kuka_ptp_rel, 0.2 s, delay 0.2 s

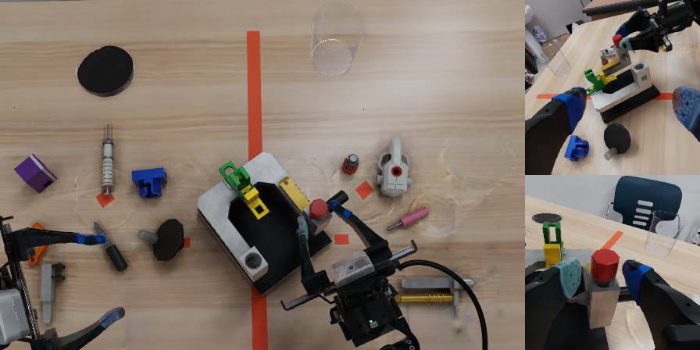R joints 1 30 -54 71 30 -21 40, 301 -78 118, 93 37 -3, 37 -92 13, 35. L joints -20 -70 66 79 -9 -22 -63, 223 148 197, 27 -95 -16, -93 -21 -30, 69. Camera 129 -4 816, 30 -1 -95, -4 -100 0

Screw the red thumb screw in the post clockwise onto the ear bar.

R: PTP_REL {A1 3.08, A2 5.11, A3 -1.44, A4 4.32, A5 -0.45, A6 5.33, A7 -7.09}
R: GRIP(36.2)
L: GRIP(70.0)
